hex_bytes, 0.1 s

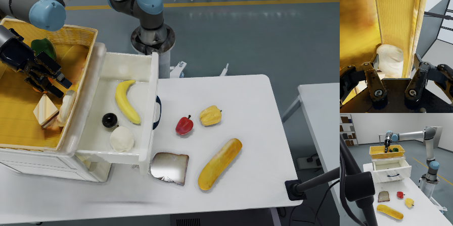R -301 575 380, 71 60 -37, 63 -77 -5, 67. Camera 967, 0 88 47, 100 0 0

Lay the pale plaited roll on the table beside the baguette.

8037F780E8008008003D3
